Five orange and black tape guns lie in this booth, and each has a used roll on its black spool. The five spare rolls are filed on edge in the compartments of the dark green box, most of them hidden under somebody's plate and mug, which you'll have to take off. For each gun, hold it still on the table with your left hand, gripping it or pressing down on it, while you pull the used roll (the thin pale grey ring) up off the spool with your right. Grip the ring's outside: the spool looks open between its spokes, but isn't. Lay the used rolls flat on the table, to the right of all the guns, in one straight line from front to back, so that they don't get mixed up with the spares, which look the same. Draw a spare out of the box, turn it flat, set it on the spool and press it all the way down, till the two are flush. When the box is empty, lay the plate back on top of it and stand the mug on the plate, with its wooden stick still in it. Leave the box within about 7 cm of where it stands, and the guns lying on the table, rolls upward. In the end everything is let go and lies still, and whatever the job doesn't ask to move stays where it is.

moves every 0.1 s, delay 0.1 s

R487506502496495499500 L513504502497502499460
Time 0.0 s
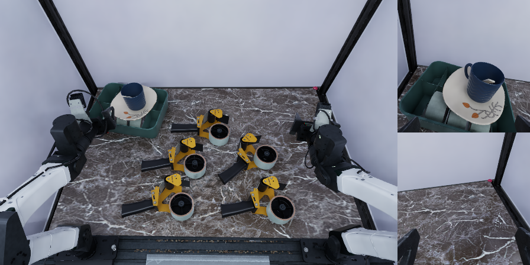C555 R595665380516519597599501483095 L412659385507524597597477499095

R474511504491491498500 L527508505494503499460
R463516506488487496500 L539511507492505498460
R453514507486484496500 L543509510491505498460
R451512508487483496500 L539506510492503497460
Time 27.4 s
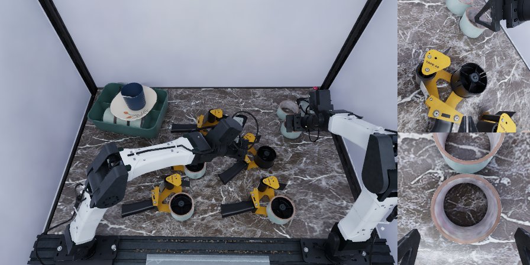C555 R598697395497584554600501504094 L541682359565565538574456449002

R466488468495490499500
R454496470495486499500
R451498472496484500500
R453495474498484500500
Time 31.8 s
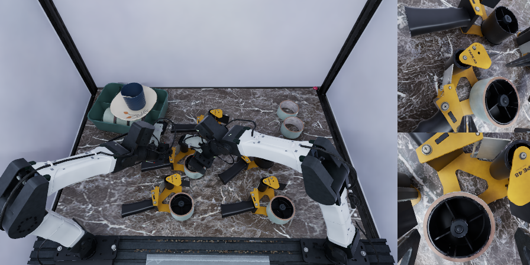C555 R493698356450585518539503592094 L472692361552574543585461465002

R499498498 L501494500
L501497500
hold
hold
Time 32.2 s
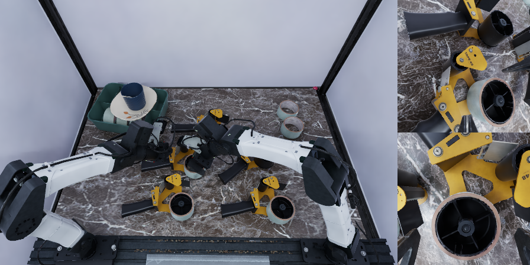C555 R493697354450585517537504593094 L473691361553573543584460464002

hold
R500504500 L499505501
R499508499 L497509502
R499518499 L497515501
R499526499 L498519501
R499527498 L500517500
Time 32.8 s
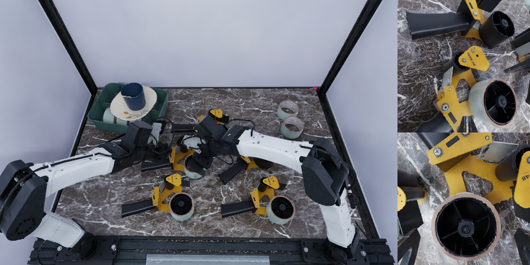C555 R493698354449585517537504593094 L472692361553572544584460464002

R500529497 L501516501
R499524498 L501515501
R498521499 L501515501
R499519499 L500515500
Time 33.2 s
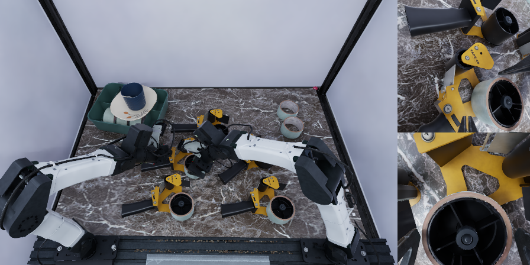C555 R493704354450585516537504593094 L472695361553572544584460464002

R499517499 L500513500
R500513498 L500510500
R500510498 L500509500
R501509498 L500509500
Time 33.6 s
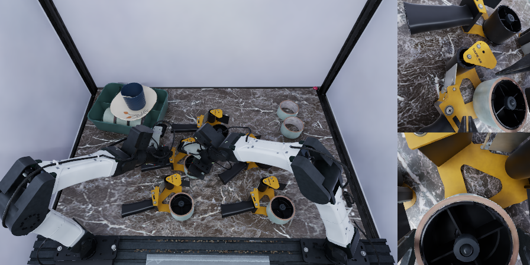C555 R492707354450585517537504593094 L472696361554572544584460464002

R502509498 L499509499
R502509497 L499508499
R502508497 L499505499
R500504499500500500474 L500504500
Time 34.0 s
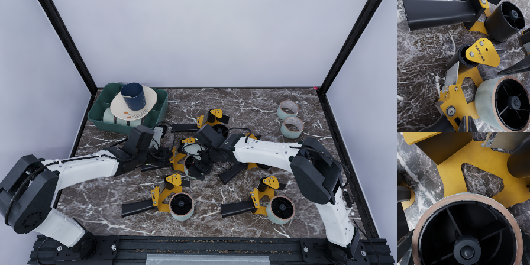C555 R492708354450585516537504593094 L472698361553573544584460464002

R499501501500500500474 L500505499
R500500501500500500483 L498508498498499502500
R500500501500500500483 L497511497497499503500
R500500501500500500483 L496512496496499503500
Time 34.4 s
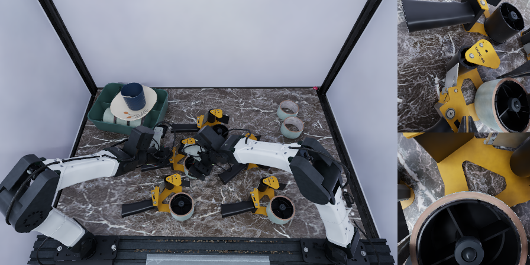C555 R492709353450585517537504593085 L473698361554572544584460464002

L496512496496499504500
L495512495496499504500
L495512495496499504500
L495512495496499504500
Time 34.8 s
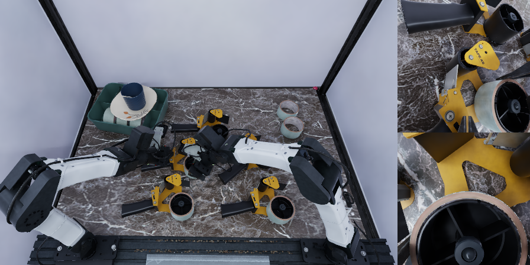C555 R492709353450585517537504593085 L473698362554571545584460463002

L495512494496499504500
L495512494495499504500
L495511494495499504500
L495511494495499504500
R500490501 L495511494496500504500
R501481501 L495511494495500504500
R501466501 L495511494495500504500
R502451501 L495511494496500504500
R502452501 L495511494496499504500
R502443501 L494511493496499504500
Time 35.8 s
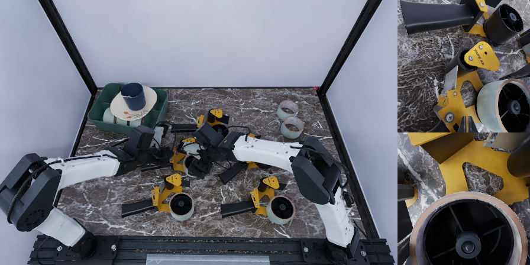C555 R493705354452586515537504593085 L473698362554571544584459463002

R503435502502500503490 L495511493495500504500
R502436502502500503490 L495511493495500504500
R502445501503500504490 L495511493495500504500
R504457500503500504490 L494511493495500504500
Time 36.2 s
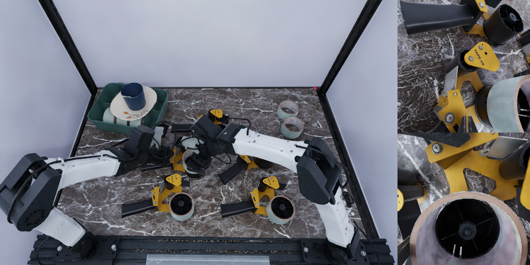C555 R492697354453587514537505593085 L473698362554571545584459463002

R505467499502500503490 L494511493495499504500
R505470499502500503490 L494511493496499504500
R518467503503505504490 L494511493496499504500
R531465507503510504490 L494511493495500504500
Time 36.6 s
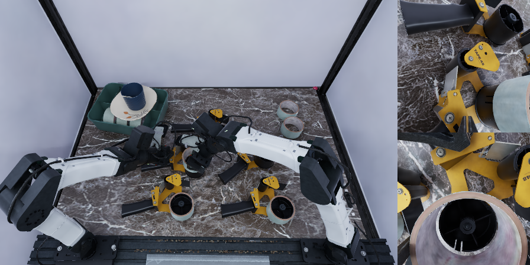C555 R492695354453587514537505593085 L473698362554571545584459463002

R541467509503513503490 L495496493495500504500
R543473513503516503490 L495481493495500504500
R536481515503515502490 L495473494496499503500
R535489513503515502490 L495460495
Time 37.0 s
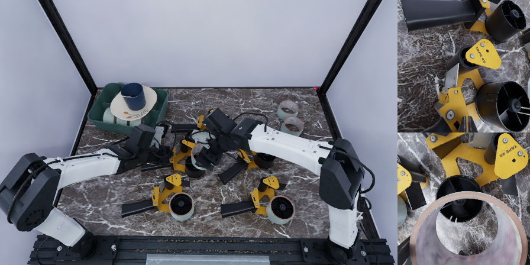C555 R502688354453587518544505590085 L472698361552575541585460465002

R535490513503515502490 L498446499
R533489511503514502490 L502441503504499498500
R535486513504515502490 L502452504505500497500
R540485516504517503490 L501469502504500498500
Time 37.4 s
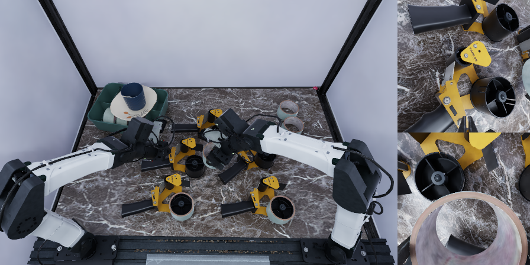C555 R512689355457587522553505584085 L471689360550577540586462466002

R547489516504519502490 L500481500503500499500
R550490516504520502490 L501481502504500498500
R549491516504520501490 L503479505505500497500
R548491516504520501490 L504478506506500497500
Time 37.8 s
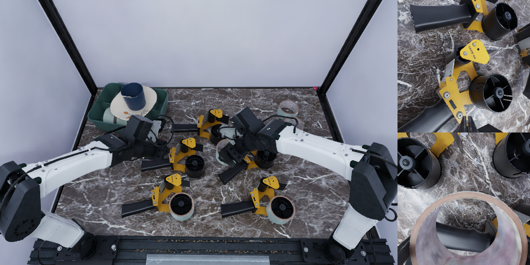C555 R525689358461587529565504576085 L470688359549579538587462467002

R548492516504520501490 L504478506506500496500
R550493515504520501490 L504481505505500497500
R550494514504520501490 L502489503503500498500
R550494514504520501490 L502496502
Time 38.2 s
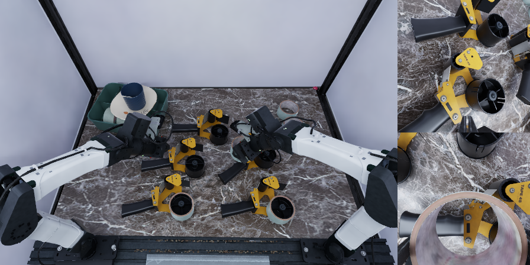C555 R539688361467587535577503564085 L471683360551576541585461466002

R550494514504520501490 L501502501
R550495513504519500490 L501502500
R551496513503519500490 L501502500
R551496512503519500490 L500502500
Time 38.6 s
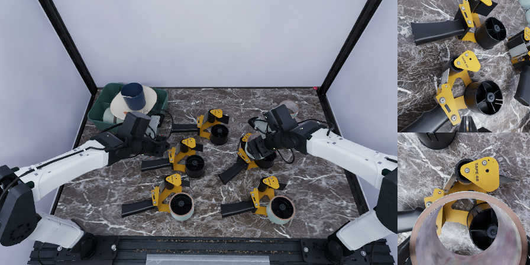C555 R553688364473587541587503550085 L471682361551575542585461465002

R551497512503519499490 L500502501
R551498510503519499490 L500502501
R550498510503519499490 L500502500
R551499509503519499490 L501502500
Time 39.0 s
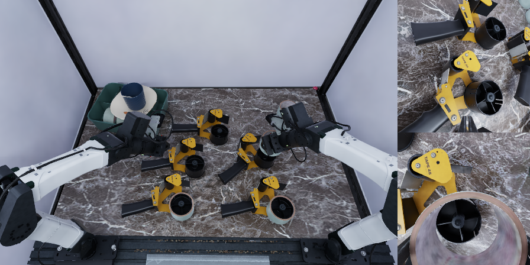C555 R567689367481587545594503535085 L471682361551575542585461465002

R551501510503518499490 L501502500
R551503509504517499490 L500502500
R549508509504516499490 L500502501
R548511509504515498490 L500502501
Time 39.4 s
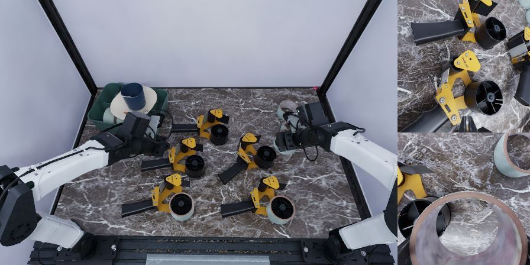C555 R581690370489587547598502520085 L471682361551575542585461465002

R544516509504513498490
R541520510504511498490
R531530508503508498490
R521539507502505498490
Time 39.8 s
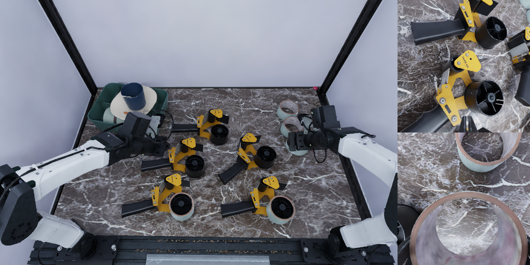C555 R594695371495587549600502506085 L471683361551575542585461465002

R511540505502502498490
R506535504503501498490
R505522506504500499490
R505514507505501499490
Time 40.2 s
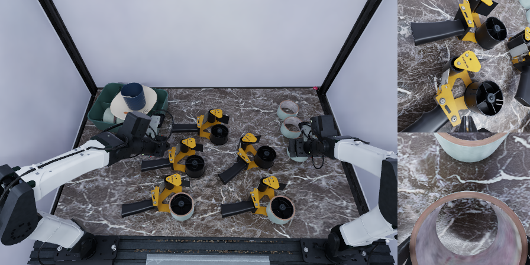C555 R597708371497588548600502503085 L472683361551575542585461465002

R505508507504501499490
R504506503503501498490
R505504501
R505504499
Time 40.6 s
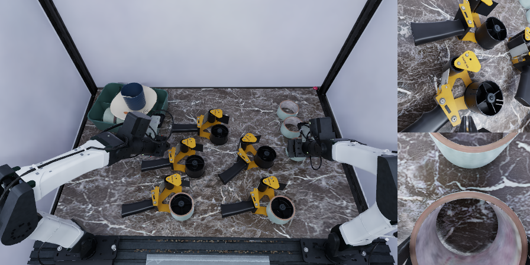C555 R597709373497586551600502504085 L472683361551575542585461465002

R506505498500501498514 L513500492500502500500
R506504498500501498510 L525500485500504500500
R506503497500501498509 L537500479500506499500
R504501497 L542500477500506499500
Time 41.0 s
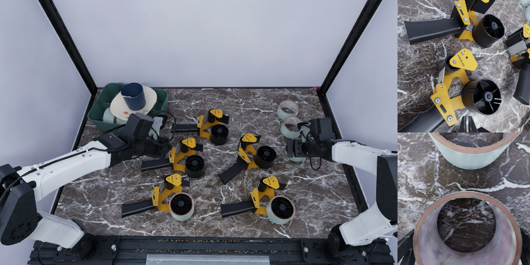C555 R597710373497586551600501504093 L475683358552575540585462462002

R504488489 L542497481500504498500
R504475483 L541493484501503497500
R504463475 L542492484501503497500
R503457471 L542493483501503497500
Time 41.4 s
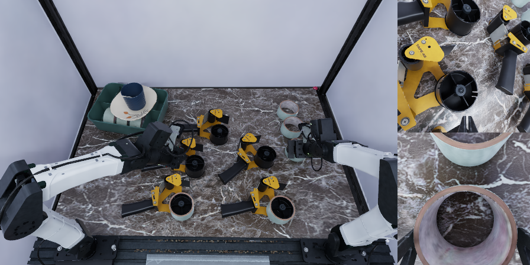C555 R597707371497585552600501504094 L488684350555576535581462455002

R501462465497498499500 L542494482500503497500
R499469462495496499500 L542494482500503498500
R492481457494488499500 L541494482500503498500
R483489455494481500500 L542493482500504498500
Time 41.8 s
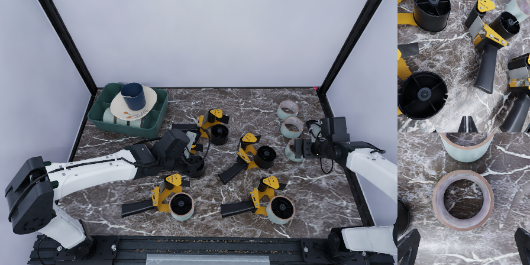C555 R598694364497583555600500505094 L501684343558575531577462449002

R475497451494474500500 L541495481500504498500
R470504448493471501500 L541495481500504498500
R467506447494468501500 L540496480499504498500
R467504448495468501500 L540496479499504498500
